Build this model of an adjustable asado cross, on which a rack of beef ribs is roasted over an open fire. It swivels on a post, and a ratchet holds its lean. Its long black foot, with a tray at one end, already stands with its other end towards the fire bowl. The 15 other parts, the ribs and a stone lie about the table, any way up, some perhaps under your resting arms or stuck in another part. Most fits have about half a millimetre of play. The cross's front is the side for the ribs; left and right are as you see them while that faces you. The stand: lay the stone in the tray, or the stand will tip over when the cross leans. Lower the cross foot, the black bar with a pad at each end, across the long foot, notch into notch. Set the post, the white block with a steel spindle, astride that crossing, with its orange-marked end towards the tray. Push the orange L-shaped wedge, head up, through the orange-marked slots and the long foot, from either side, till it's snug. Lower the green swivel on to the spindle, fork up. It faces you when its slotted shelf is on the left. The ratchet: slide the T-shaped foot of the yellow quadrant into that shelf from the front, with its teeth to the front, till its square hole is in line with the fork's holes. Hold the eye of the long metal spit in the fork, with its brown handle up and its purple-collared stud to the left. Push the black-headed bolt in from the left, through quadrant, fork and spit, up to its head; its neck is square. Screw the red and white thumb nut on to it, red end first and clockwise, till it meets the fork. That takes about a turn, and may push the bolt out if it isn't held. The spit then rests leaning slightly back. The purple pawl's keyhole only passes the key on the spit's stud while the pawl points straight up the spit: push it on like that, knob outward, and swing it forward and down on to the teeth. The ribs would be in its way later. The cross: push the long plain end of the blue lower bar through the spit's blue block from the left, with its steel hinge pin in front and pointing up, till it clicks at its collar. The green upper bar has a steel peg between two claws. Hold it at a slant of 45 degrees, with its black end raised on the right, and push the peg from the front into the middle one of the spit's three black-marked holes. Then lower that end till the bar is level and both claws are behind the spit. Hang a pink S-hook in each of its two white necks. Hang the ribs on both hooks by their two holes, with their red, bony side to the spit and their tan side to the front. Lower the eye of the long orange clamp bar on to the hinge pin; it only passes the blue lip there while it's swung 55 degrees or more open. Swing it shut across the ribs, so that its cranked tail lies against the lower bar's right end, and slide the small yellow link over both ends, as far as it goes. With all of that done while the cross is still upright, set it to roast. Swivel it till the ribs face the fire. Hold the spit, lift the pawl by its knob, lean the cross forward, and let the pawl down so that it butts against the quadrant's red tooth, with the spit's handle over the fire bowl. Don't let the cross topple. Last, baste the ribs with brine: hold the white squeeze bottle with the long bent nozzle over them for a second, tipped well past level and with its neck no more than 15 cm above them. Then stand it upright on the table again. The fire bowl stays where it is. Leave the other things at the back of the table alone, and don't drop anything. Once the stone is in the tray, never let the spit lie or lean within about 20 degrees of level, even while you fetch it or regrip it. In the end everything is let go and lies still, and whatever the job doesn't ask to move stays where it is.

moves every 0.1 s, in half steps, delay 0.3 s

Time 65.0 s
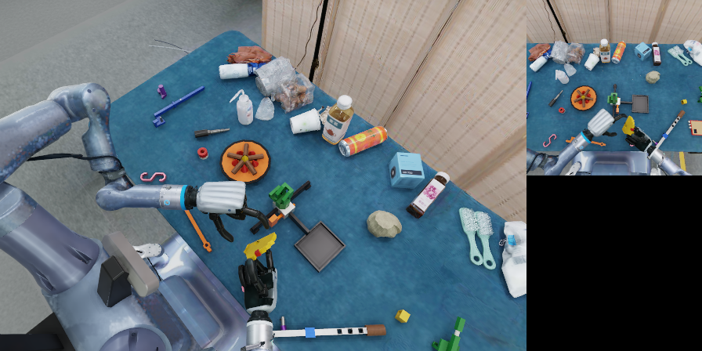C563 R495676288491426567526563573072e519630200 L490672299546561436586451516089e408621352

R486494500504504510490
R487492502504504510490
R487492502504504510490
R494494500503504506490
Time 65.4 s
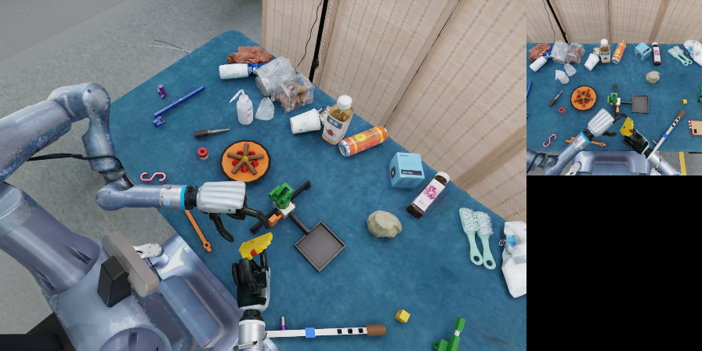C563 R492675288498424565523563574072e517633200 L490672299546561436586451516089e408621352

hold
hold
hold
hold
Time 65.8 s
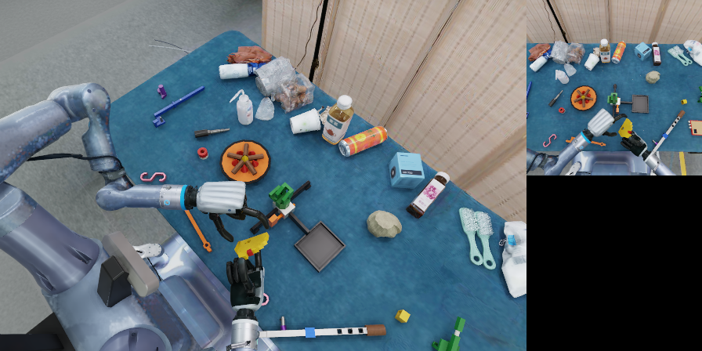C563 R490674288503423564521563575072e515635200 L490672299546561436586451516089e408621352

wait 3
L503508491
L505514486
L505512486
L504512490
